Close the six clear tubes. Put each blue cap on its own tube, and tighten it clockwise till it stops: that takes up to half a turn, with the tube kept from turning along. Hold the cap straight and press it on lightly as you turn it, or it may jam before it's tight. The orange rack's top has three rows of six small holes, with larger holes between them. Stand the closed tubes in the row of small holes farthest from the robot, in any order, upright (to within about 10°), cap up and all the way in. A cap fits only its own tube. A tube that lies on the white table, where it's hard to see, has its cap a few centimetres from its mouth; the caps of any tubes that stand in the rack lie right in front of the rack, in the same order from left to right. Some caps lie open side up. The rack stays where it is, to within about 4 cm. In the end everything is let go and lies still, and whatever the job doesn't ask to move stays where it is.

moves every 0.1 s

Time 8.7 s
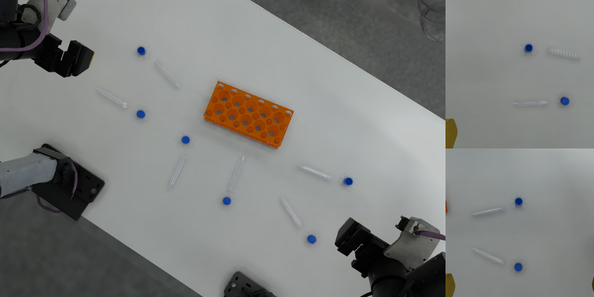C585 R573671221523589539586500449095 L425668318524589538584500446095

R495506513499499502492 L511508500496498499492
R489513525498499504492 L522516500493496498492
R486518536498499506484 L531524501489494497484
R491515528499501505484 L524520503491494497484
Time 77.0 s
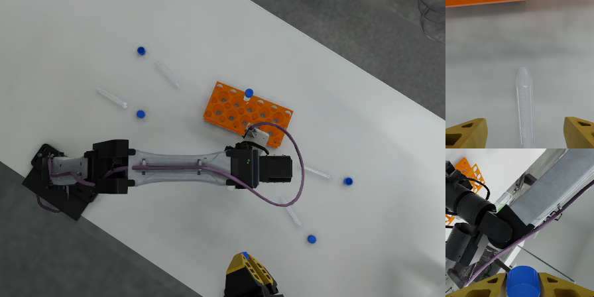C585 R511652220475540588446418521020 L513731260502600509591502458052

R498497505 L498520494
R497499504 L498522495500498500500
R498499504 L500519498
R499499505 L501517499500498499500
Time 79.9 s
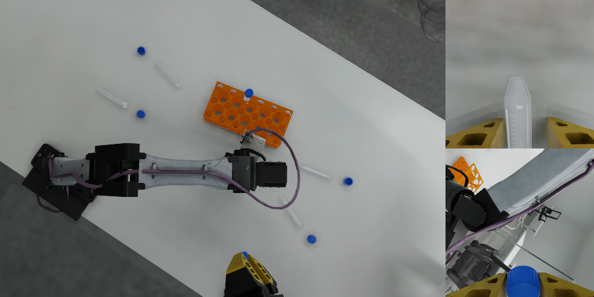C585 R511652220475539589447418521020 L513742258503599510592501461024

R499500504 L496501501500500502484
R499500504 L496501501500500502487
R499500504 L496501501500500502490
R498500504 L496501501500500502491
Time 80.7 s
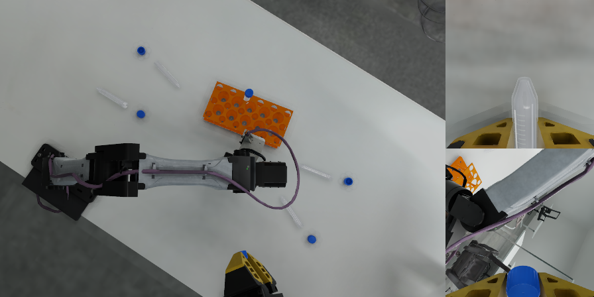C585 R511651221474538589447417520020 L512742258501600510592503461013

R499500502 L490467499492496502490
R500500502 L492462497487493499490
R494512511495500496490 L490465496483491498490
R488523520490500493490 L490463496481489497490
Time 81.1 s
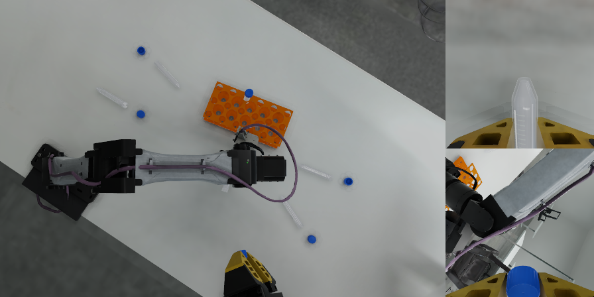C585 R510652222475540588447418522020 L508738258494600501594506466013

R485530525487500491490 L492462494481490495490
R483536526485500489490 L491464490480490496490
R485537522486500488490 L490466488479490496490
R487533518488500489490 L491467489480490496490
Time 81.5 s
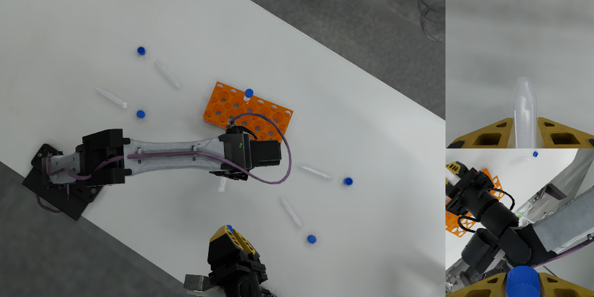C585 R505662230479554581439428533020 L504733257494599487597503474013

R489536515488500488490 L491465489479489496490
R490537514488501488490 L492462489479489495490
R491535512489501488490 L493462489480489495490
R491537512489500488490 L492460488479489495490
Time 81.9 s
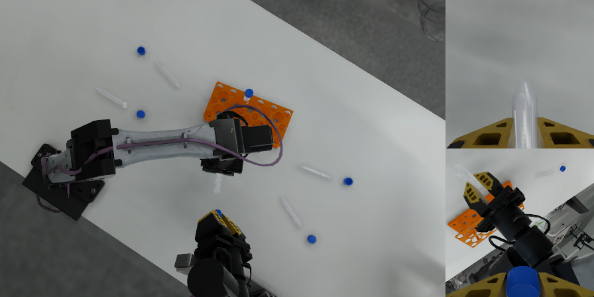C585 R500673236486567573431441541020 L500729257494595470599501485013

R493538510489500488490 L493459488478488495490
R496531507491500490490 L494461488480490495490
R497526507494500492490 L494459489480489495490
R498521507496500494490 L494459488480489495490
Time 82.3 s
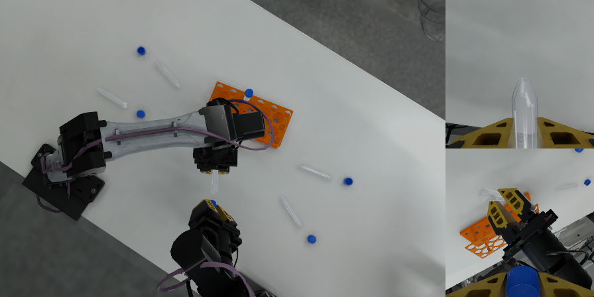C585 R497685240494576564425454548020 L496723255498588452600500497013

R499520507497500494490 L494459489480489495490
R500513504498500495490 L497464491485492494490
R501508502498499496490 L499466491487493494490
R502504500499499497490 L500468491488494494490
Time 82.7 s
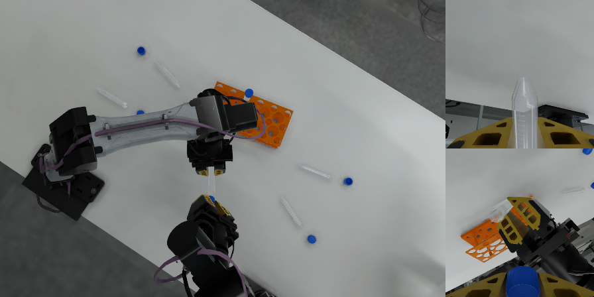C585 R496689242495577563425456549020 L494718254502582443600501505013

R503503499499499497490 L499468492488494494490
R503504498499499497490 L499468494488494494490
R503504498498499497490 L499468495489494494490
R503504498498499497490 L499468495489494494490
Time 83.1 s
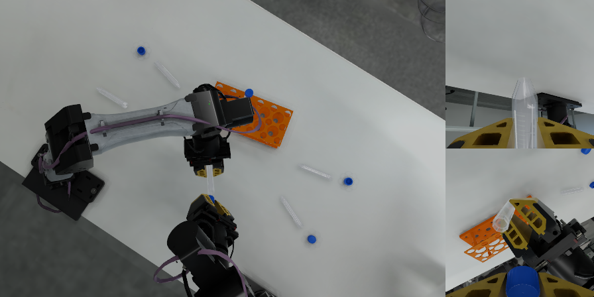C585 R496688242495577564425455548020 L494715253505577437600501509013

R503504497498500497490 L499469494490495494490
R503504497498499497490 L499472494491496494490
R503504497498499497490 L501475495493497494490
R503504497498499497490 L501477495495497494490
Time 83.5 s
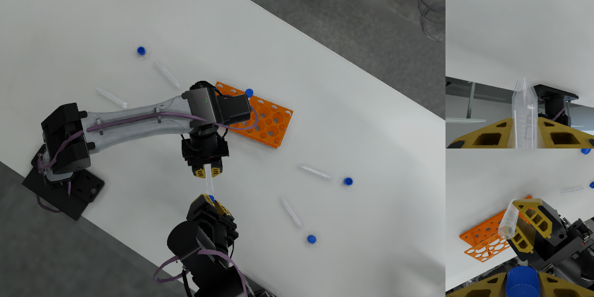C585 R496688242495577564425455548020 L493714253506574433599502512013

R503504497498499497490 L502478496496498494490
R503504497498499497490 L502478497496498494490
R503504498498500497490 L502478497496498494490
R503504497498500497490 L502478497496498494490
R503504497498499497490 L503478497496498494490
R503504497498499497490 L503478497496498494490
R503504497498499497490 L503478497496498493490
R503504498498499497490 L503478497496498493490
R503504498498499497490 L503478497496498493490
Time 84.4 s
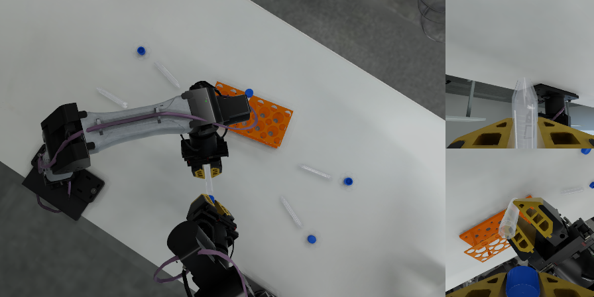C585 R496688242495577564425455548020 L493713253506574433599503512013

R503504497498500497490 L503478497496498493490
R500500500500500500490 L500500500500500500490
L500500500500500500490
hold
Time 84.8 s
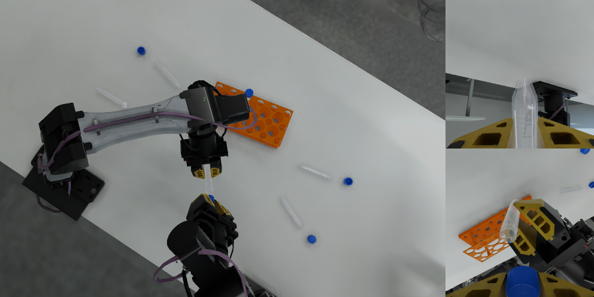C585 R496688242495577564425455548020 L493712253507574433599501512013

hold
L501496499499500499490
L502487498498499496490
L503482498497498495490
L502483498497498495490
L502483498497499495490
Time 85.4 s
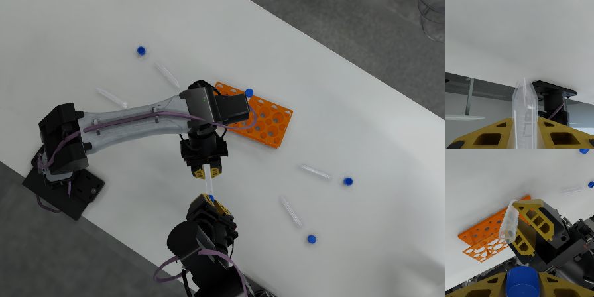C585 R496688242495576564425455548020 L493712252507573432599501513013

L502484498498499495490
L502485498498499495490
L502485499498499495490
L502485499498499495490
L502485499498499495490
L502485499498499495490
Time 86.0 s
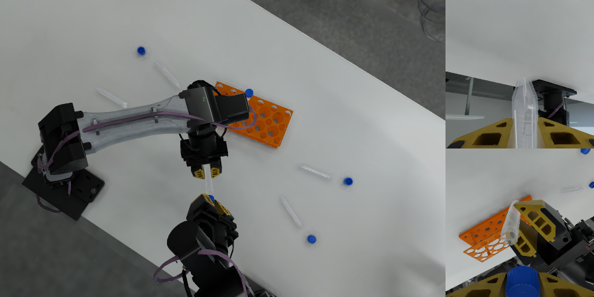C585 R496688242495577564425455548020 L493712252508573432599501513013

L502485499498499495490
L502487499498499496490
L502492499499500497490
L501497499
